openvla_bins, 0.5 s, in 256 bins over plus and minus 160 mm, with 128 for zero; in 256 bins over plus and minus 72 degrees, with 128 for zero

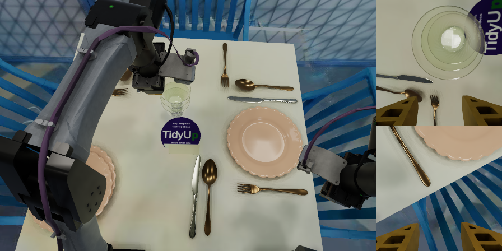R 316 121 531, 6 23 97, 48 -86 17, 34. L -75 -116 595, 12 16 98, -6 99 -16, 35. Camera 698, 0 -38 -92

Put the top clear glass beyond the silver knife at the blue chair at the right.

128 128 128 128 128 128 92 140 149 130 124 130 139 99
